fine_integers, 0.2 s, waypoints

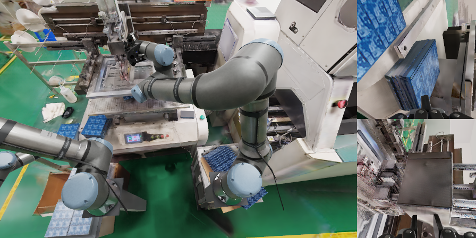R 668 174 583, 73 64 -25, 19 17 97, 24. L 351 648 159, 74 -51 -44, 37 -25 90, 0. Camera -92 -32 998, 55 -6 -83, -7 -100 2
66826,17389,58259,8891,19606,15123,2407,35117,64812,15914,18428,9687,5981,0

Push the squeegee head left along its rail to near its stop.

66373,19683,58160,8819,19706,15193,2419,35117,64813,15908,18426,9686,5982,0
